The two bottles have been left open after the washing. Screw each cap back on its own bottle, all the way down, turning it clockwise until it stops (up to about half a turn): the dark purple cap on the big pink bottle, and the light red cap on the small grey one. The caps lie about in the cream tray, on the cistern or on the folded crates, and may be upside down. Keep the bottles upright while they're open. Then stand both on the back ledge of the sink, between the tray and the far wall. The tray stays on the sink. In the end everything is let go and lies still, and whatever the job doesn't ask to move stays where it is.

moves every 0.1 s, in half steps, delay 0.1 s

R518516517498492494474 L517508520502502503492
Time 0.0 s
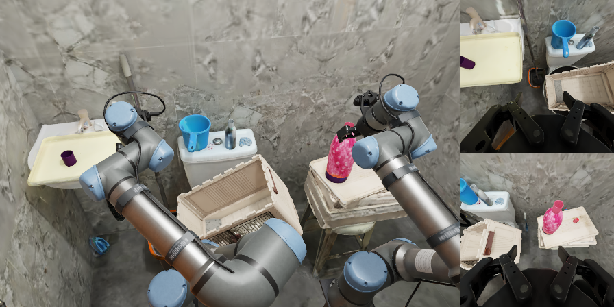C542 R607685470492587549599503512088 L428688450496589546600500509087

R538530534493484488474 L535518539504502505492
R567552559488472481476 L559530565506504508493
R579558571486464478494 L569532578509504508500
R596566588483456475500 L585534596512506509500
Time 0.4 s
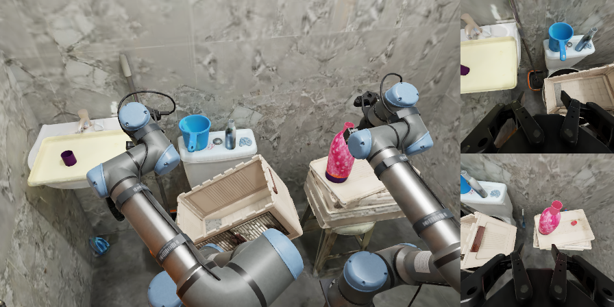C542 R617693479494590542596494527062 L437692460493586550600504507080

R603566593481452474500 L592536606514506509500
R610568600480450477500 L599536611516508508500
R609568598481448482500 L599534611518508507500
R608572599482448486500 L599536611519508506500
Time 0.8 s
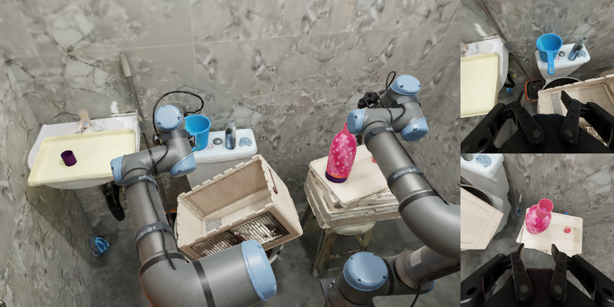C542 R636705496496595530581486556062 L454698479491581559600509503080

R606572598482448489500 L599538611521506504500
R604578594482450493500 L598544609521506502500
R603582593484450495500 L598548609522506499500
R599592588486454501500 L594560604522508496500
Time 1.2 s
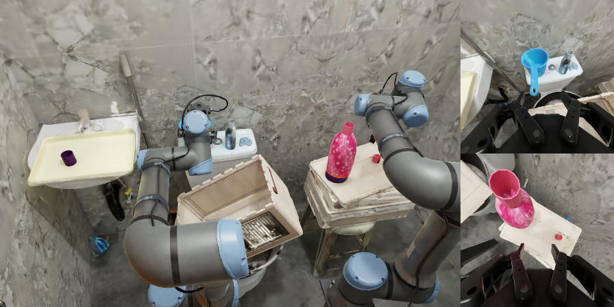C542 R655719513494598517558489581062 L471705500493572569600510500080

R596598588487454502500 L592568601522508493500
R592606581489458506500 L588578596523508490500
R586612578492458506500 L586586593520508490500
R576608568495464506500 L574584582518506491500
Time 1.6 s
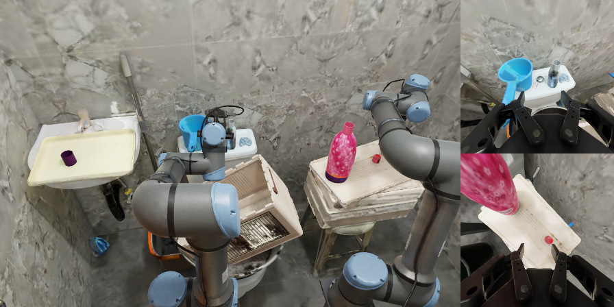C542 R672737529488599508534497594062 L488718518500561579600505496080

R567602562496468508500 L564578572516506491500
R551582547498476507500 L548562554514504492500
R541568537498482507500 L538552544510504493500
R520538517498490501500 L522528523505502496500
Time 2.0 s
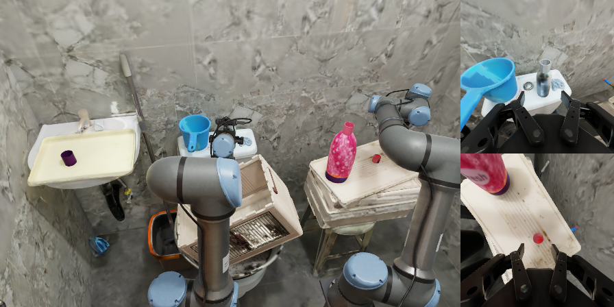C542 R682753538483598504517499598062 L497731528505554584600501494080

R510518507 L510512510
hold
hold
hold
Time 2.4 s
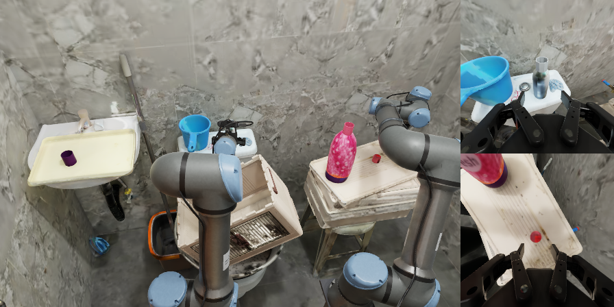C542 R683756539483599502516500599062 L499733530506554584600500493080

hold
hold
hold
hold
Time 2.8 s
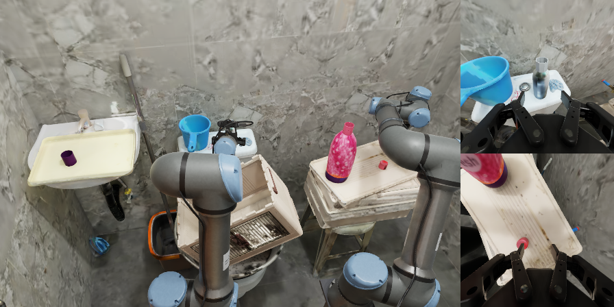C542 R683756539483599503516500599062 L499732530506553584600500493080

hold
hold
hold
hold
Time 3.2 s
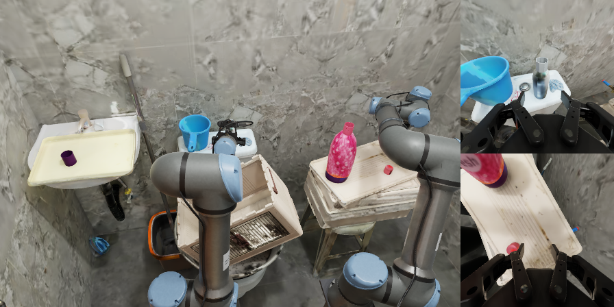C542 R683756539483599503516500599062 L499732530506553584600500493080

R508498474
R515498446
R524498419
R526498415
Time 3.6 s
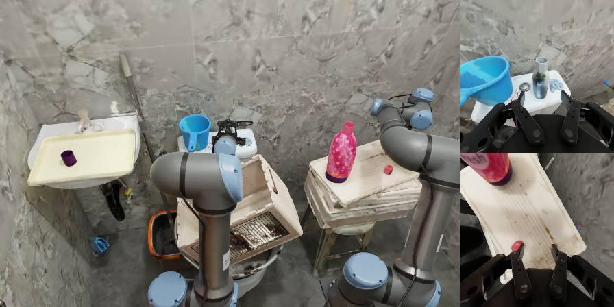C542 R685755532483599503515500599062 L499732530506553584600500493080

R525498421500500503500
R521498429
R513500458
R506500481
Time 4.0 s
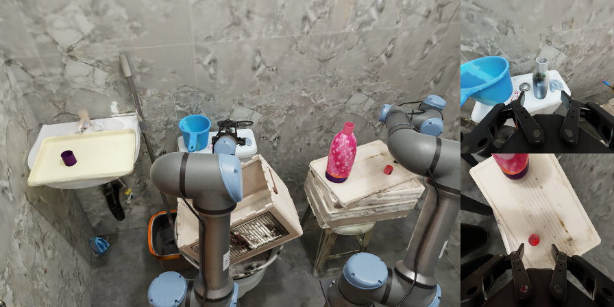C542 R689755519482598503515500599062 L499732530506553584600500493080

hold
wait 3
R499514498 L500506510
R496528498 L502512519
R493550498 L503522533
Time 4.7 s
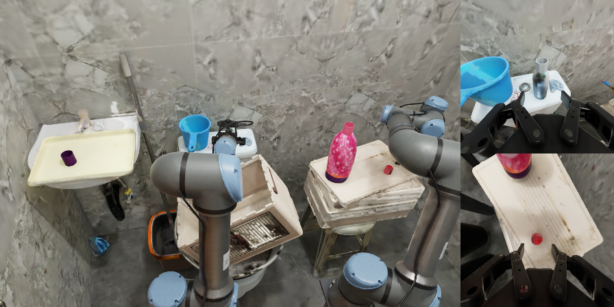C542 R689756519482598503515500599062 L499733531506553585600500493080

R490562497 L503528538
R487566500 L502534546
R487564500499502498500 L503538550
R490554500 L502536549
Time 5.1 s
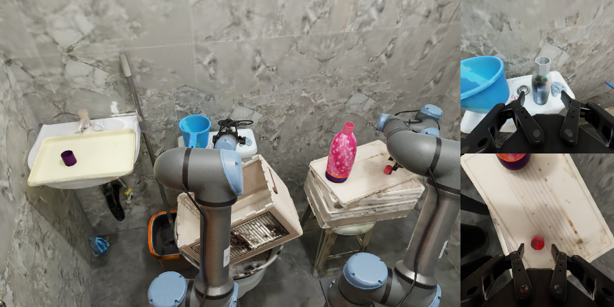C542 R687767519482598503516500599062 L499738539506553585600500493080

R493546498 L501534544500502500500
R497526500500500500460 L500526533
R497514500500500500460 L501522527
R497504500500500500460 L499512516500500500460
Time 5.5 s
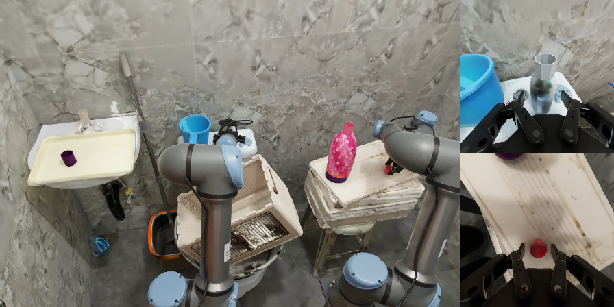C542 R687772519483599503516500599042 L500743546507553585600500492080

R497504500500500500460 L499508508500500500460
R497504500500498500463 L498504501500500500460
R497502500498498501463 L498504501500500500460
R497502500498498501463 L499504498500500500460
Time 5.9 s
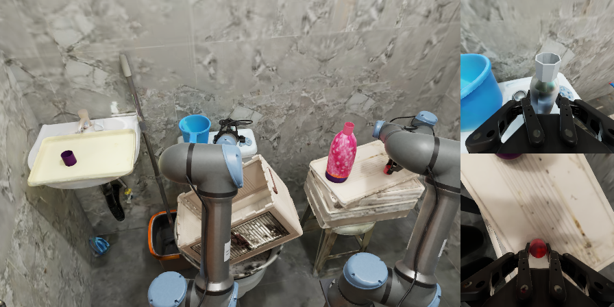C542 R687772519483599503516500599037 L500743547507553585600500492052

L499504498498500501460
L499504498498500501460
hold
hold
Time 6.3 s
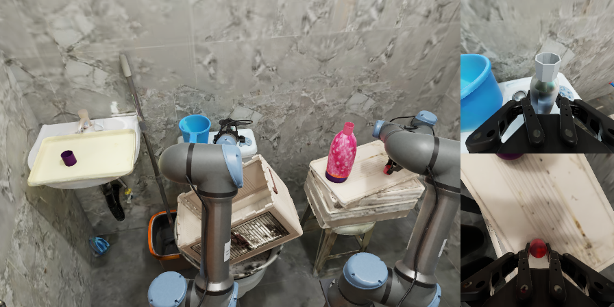C542 R686772519483598503516500599037 L500743547506553585600500492051

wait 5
R498484497 L500484493
R496466495 L499466486
R484438479 L503440468500502500490
R475420471502498499490 L508424454502504499490
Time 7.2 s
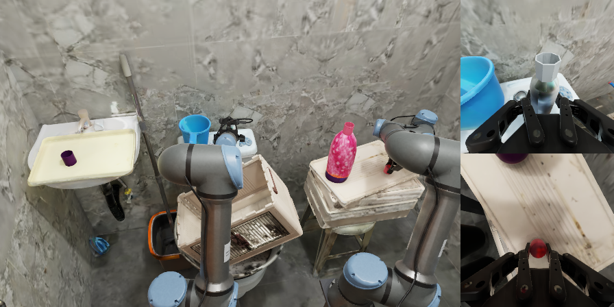C542 R686768518482598502516501599037 L499739544506553584600500492051

R453408445502494499490 L517412430502510499490
R441406432502492499490 L524406416502514499490
R423402418500490500490 L536402395500520500490
R415404414500490500490 L543402385500524500490
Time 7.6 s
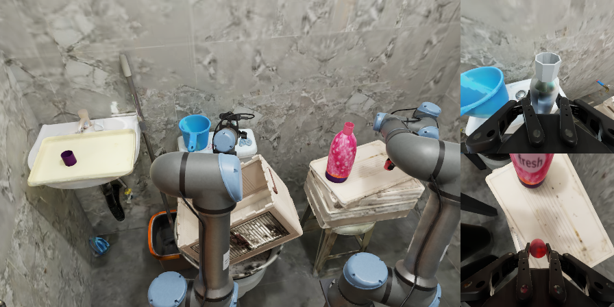C542 R675752506483598502511500599037 L503723530513553584599500485051

R403408415500488500490 L543412385501524502490
R397408417502488499490 L542420393503522500490
R390410428502486499490 L533438417502518499490
R385412431500486500490 L527450432500514500490
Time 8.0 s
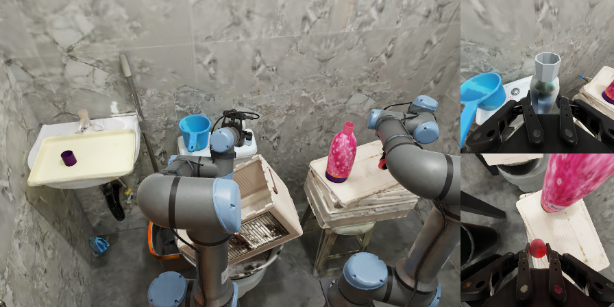C542 R657736491483599501504500600037 L511708511525553581596500471051

R378416445500486500490 L513474465500508500490
R374420450500486500490 L505488484
R367424463502486499490
R366426469500486500490
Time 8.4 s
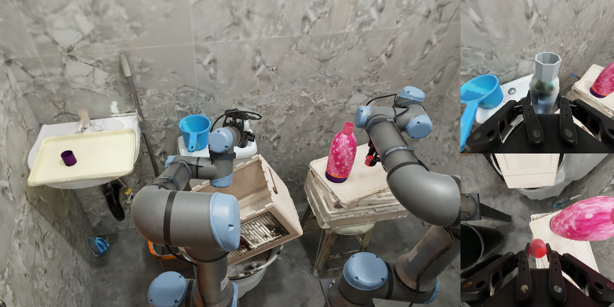C542 R634721482483599499494500600037 L512705507527553580595500468051

R361430482500486500490
R360430491500484500490
R357434503502484499490
R356436509500484500490
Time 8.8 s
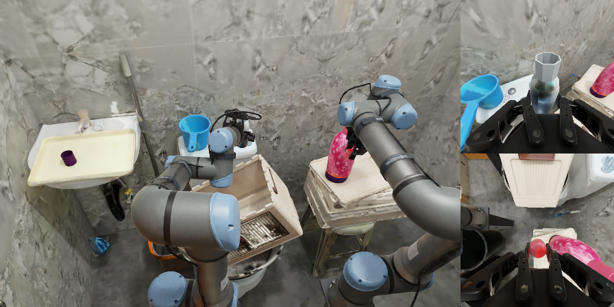C542 R608710480483599497485500599037 L512705507527553580595500468051

R355440517500486500490
R356442521500486500490
R355446530500486500490
R358446535500486500490
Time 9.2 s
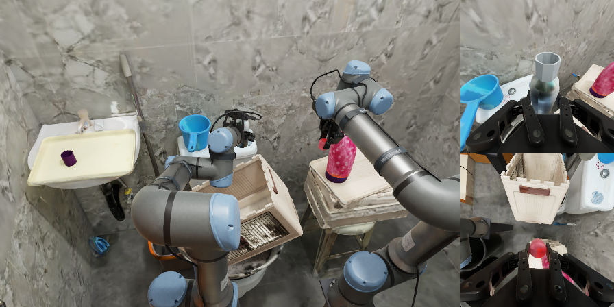C542 R582699484483599496476500597037 L512705506527553580595500468051

R359446542500486500490
R360446543500486500490
R361446548500486500490
R361446548500486500490
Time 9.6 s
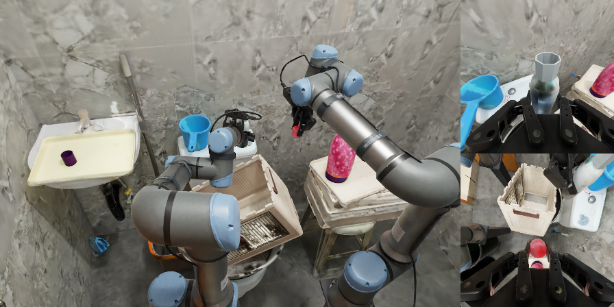C542 R556690492484599494467500594037 L512705506527553580595500468051

R363446551500488500490
R364444553500488500490
R377448550500488500490
R388452544500488500490
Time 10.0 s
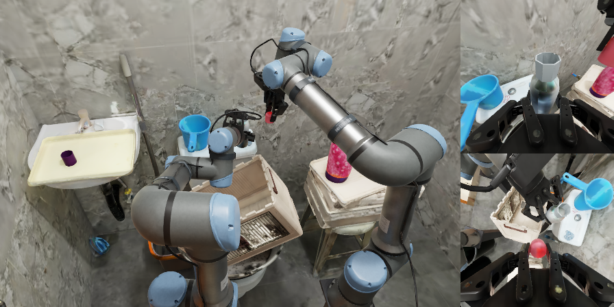C542 R531680501484598493460500591037 L512705506527553580595500468051

R414462535500492500490
R431468527500494500490
R465482514
R485492504
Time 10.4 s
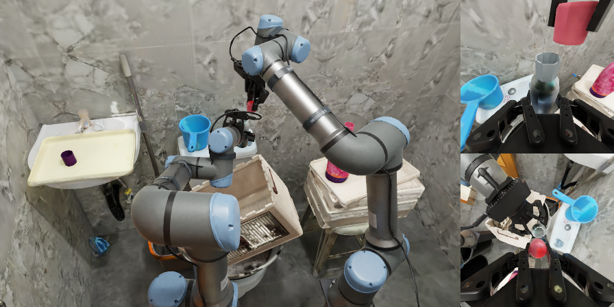C542 R517674507484598492456500590037 L512705506527553580595500468051

R502500499
hold
hold
R502496499
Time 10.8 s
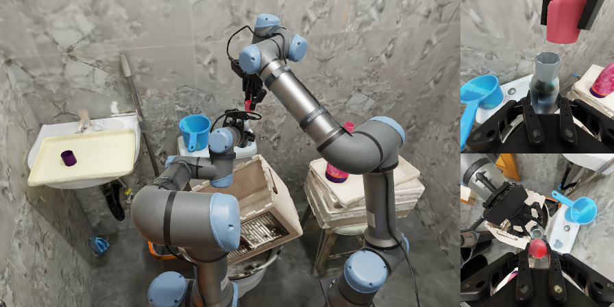C542 R518674507485598492456500590037 L512705506527553580595500468051

R502496499
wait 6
R497500500
R493502498
R488502494498500501490
R484504492
R483506490
R480506490498500501490
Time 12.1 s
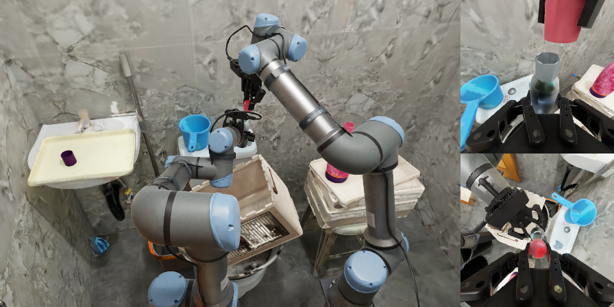C542 R515674505484598492456500590037 L512705506527553580595500468051

R481510492
R484508492497500502490
R488516494
R492516496
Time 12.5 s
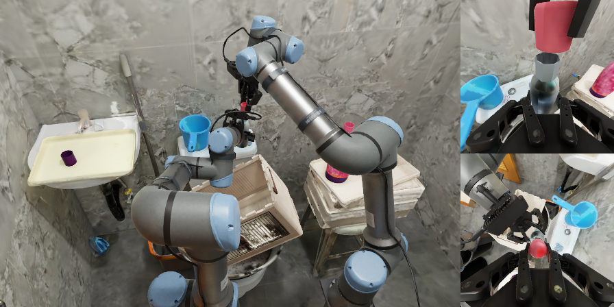C542 R513675504483598490455501590037 L512705506527553580595500468051

R496522498
R497520500
R499522498
R500524500
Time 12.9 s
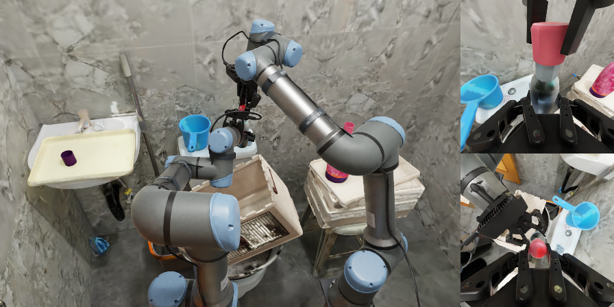C542 R512679504483598490455501589037 L512705506528553580595500467051

R500522500
R500520500
R500516500
R500514500
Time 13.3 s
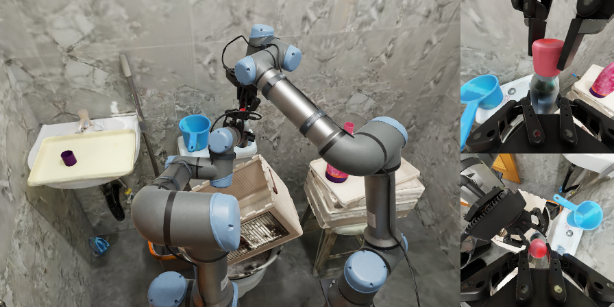C542 R512682504483598490455501590037 L512705506528553580595500467051

R500512500
R500512500
R500512500
R500512500
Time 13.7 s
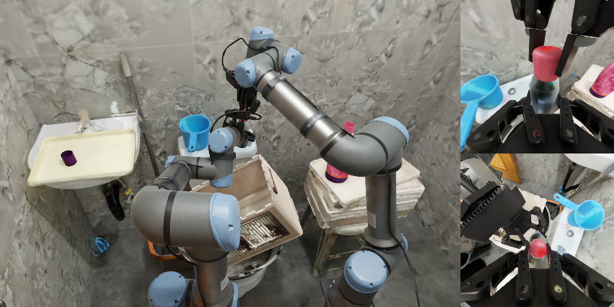C542 R512684504483598490455501590037 L512705506528553580595500468051

R502510499
R502510499
R502510499
R502510499
